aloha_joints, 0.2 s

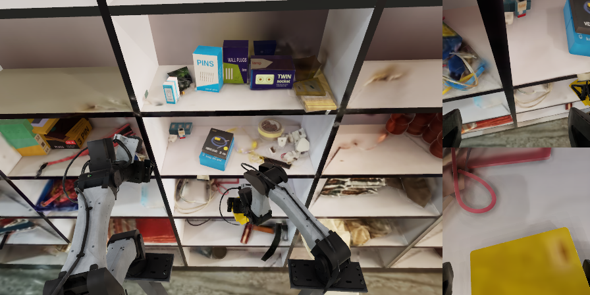R joints 33 177 76 59 4 27, 409 -25 30, 67 35 -66, 20 -93 -29, 97. L joints 16 40 37 -38 19 16, 248 295 489, 78 -11 -62, -14 -99 0, 80. Camera -264 -12 1108, 69 6 -72, 6 -100 -3
[0.283, 0.701, 0.654, -0.667, 0.326, 0.272, 0.82, 0.583, 3.081, 1.332, 1.027, 0.074, 0.465, 0.99]

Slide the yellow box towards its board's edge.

[0.283, 0.701, 0.654, -0.667, 0.325, 0.272, 0.82, 0.617, 3.077, 1.334, 1.017, 0.117, 0.507, 1.00]
